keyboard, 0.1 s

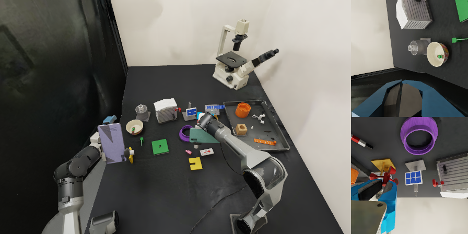R 158 704 621, 15 71 69, -98 1 19, 14. L -261 590 444, 17 47 87, -8 88 -47, 48. Camera 858, -1 75 66, 100 1 0

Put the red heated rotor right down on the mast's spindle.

R> a6 r6 w11 q1 x14
